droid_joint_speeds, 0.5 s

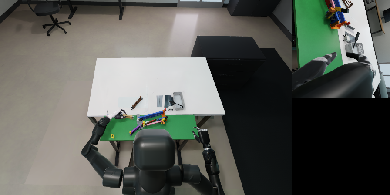R joints 22 -40 -17 -31 -25 -4 -3, 319 -349 172, 74 46 -49, 62 -17 77, 20, tips 2 92 166, 2 133 184, -10 96 122, -27 101 119, -48 106 117. L joints -39 45 -33 18 -21 6 -27, 505 182 88, -13 -85 -50, 99 -15 1, 11, tips -4 107 162, -3 141 170, 7 110 114, 24 113 115, 42 111 114. Camera -88 40 1249, 56 -3 -83, -4 -100 1

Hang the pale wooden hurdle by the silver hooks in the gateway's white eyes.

[0.04, -0.03, -0.06, 0.05, -0.05, -0.04, -0.05, 0.72, 0.000, 0.000, 0.000, 0.000, 0.000, 0.000, 0.000, 0.000, 0.000, 0.000, 0.000, 0.000, 0.000, 0.000, 0.000, 0.02, -0.05, -0.02, -0.01, 0.03, 0.01, 0.04, 1.00, 0.000, 0.000, 0.000, 0.000, 0.000, 0.000, 0.000, 0.000, 0.000, 0.000, 0.000, 0.000, 0.000, 0.000, 0.000]
